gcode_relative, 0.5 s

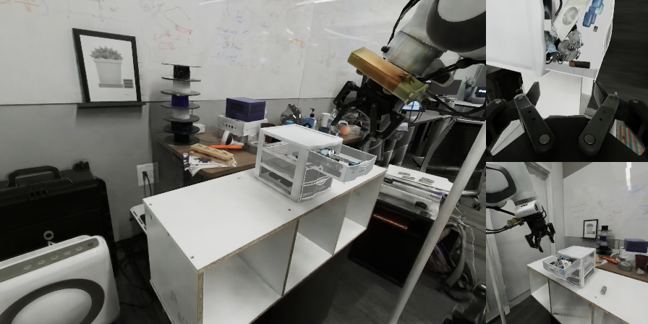R 539 -8 225, 39 6 -92, -92 -3 -40, 79. Camera 272 529 359, 71 -60 -38, -62 -78 8

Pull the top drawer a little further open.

G91 G1 X14.9 Y-0.7 Z-19.0 A0.1 B0.4 C-0.6 S78.9
